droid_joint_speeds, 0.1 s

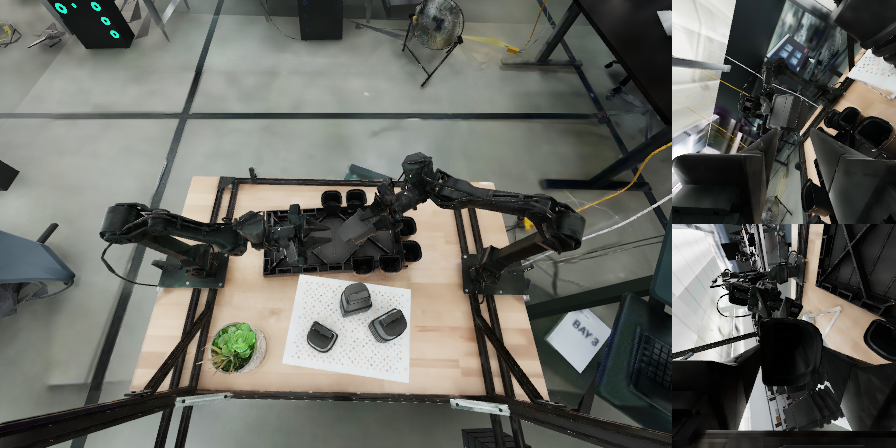R joints -29 83 60 -3 -54 79, 67 -58 274, -46 85 -26, -7 -33 -94, 62. L joints 7 77 29 51 1 63, 38 51 262, 8 -100 5, -45 -8 -89, 36. Camera -257 21 941, 43 1 -90, 2 -100 0

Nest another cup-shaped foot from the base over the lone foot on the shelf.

[0.16, 0.21, -0.22, 1.28, -0.13, 0.70, 0.42, 0.25, 0.03, -0.06, 0.47, 0.97, 0.65, 0.55]
